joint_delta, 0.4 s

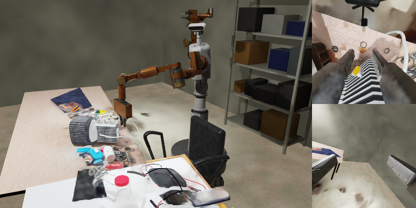R joints 130 18 5 -118 108 126 31, 190 -529 689, 100 3 3, 2 -89 46, 84. L joints 4 6 6 -72 -106 75 142, 563 834 87, 0 0 -100, -64 77 0, 26. Base. Head 56 32. Camera 239 2393 798, 7 -94 -34, -100 -8 0

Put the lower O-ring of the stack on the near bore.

L540526529524473438517500 B500500500 E500500
